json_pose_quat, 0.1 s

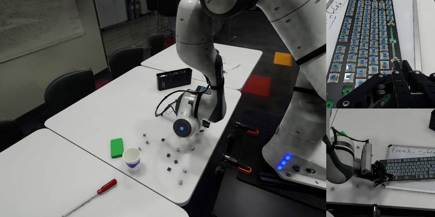R 368 -162 48, 7 -84 -54, -100 -7 -3, 11. Camera 154 567 689, 41 -68 -60, -87 -50 -2
{"arm": {"position": [0.368, -0.162, 0.048], "rotation": [0.319, 0.637, -0.603, 0.358], "gripper": 0.011}}

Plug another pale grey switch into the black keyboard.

{"arm": {"position": [0.371, -0.158, 0.078], "rotation": [0.301, 0.650, -0.604, 0.350], "gripper": 0.017}}
